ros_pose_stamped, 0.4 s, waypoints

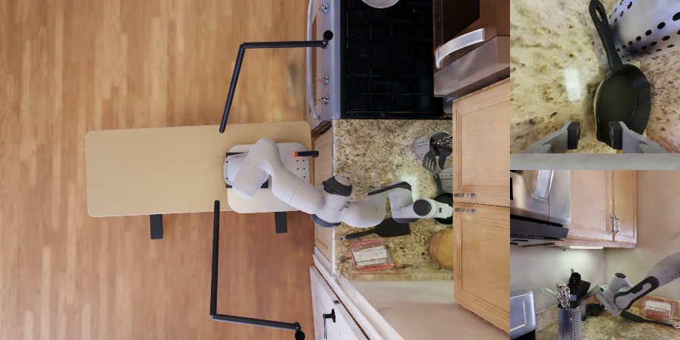R 822 -173 56, 48 -6 -87, 86 -13 49, 33. Camera -6 -58 1995, 0 3 -100, 100 1 0
pose: {position: {x: 0.8224, y: -0.1731, z: 0.0558}, orientation: {x: 0.734, y: 0.630, z: 0.169, w: 0.187}}
gripper: {position: 0.0326}

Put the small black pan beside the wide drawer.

pose: {position: {x: 0.8454, y: -0.1660, z: 0.0272}, orientation: {x: 0.727, y: 0.642, z: 0.163, w: 0.181}}
gripper: {position: 0.0289}
